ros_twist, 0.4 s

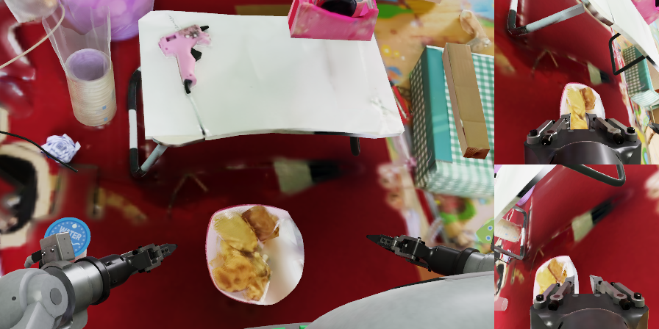R 373 -214 137, 55 55 -63, -3 -73 -68, 23. L 360 175 155, 48 -64 -60, -3 -70 72, 22. Camera 3 205 1080, 49 -17 -86, -9 -99 15

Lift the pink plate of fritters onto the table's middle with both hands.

right_twist: {linear: {x: -0.028, y: 0.088, z: -0.064}, angular: {x: 0.22, y: 0.00, z: 0.02}}
right_gripper: {position: 0.022}
left_twist: {linear: {x: 0.009, y: -0.049, z: -0.089}, angular: {x: -0.08, y: 0.12, z: 0.00}}
left_gripper: {position: 0.022}
